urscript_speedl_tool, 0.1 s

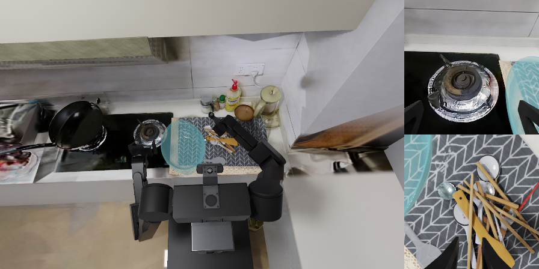R 74 1148 659, -25 94 23, 68 0 73, 23. L -340 1099 562, -4 37 93, 100 -3 5, 100. Camera 1298, -1 88 48, 100 2 0

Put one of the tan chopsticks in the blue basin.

speedl(in_tool([0.063, -0.015, 0.091, 0.07, 0.74, 0.03]), a=5) # right
rq_move(196) # right
speedl(in_tool([0.000, 0.000, 0.000, 0.00, 0.00, 0.00]), a=5) # left
rq_move(2) # left
